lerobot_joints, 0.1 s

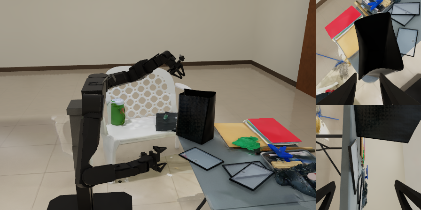R joints 6 36 26 -102 61 -9 -5, 500 -165 60, 83 56 0, 0 0 100, 99. L joints 88 -45 -56 92 75 1 -82, 658 216 435, 63 -28 -73, -59 -78 -21, 38. Torso joints 100. Base. Camera 305 -1748 958, 9 93 -34, 100 -10 0
{"right_j1.pos": 5.6, "right_j2.pos": 35.6, "right_j3.pos": 26.2, "right_j4.pos": -102.2, "right_j5.pos": 61.2, "right_j6.pos": -9.2, "right_j7.pos": -5.0, "right_grip.pos": 99, "left_j1.pos": 88.3, "left_j2.pos": -45.3, "left_j3.pos": -56.4, "left_j4.pos": 92.4, "left_j5.pos": 74.8, "left_j6.pos": 1.3, "left_j7.pos": -81.7, "left_grip.pos": 38, "t1.pos": 100.0, "forward.pos": 0.0, "left.pos": 0.0, "turn_left.pos": 0.0}

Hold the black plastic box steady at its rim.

{"right_j1.pos": 5.6, "right_j2.pos": 35.6, "right_j3.pos": 26.2, "right_j4.pos": -102.2, "right_j5.pos": 61.2, "right_j6.pos": -9.2, "right_j7.pos": -5.0, "right_grip.pos": 99, "left_j1.pos": 88.3, "left_j2.pos": -45.3, "left_j3.pos": -56.4, "left_j4.pos": 92.4, "left_j5.pos": 74.7, "left_j6.pos": 1.3, "left_j7.pos": -81.7, "left_grip.pos": 38, "t1.pos": 100.0, "forward.pos": 10.0, "left.pos": 1.7, "turn_left.pos": 0.0}
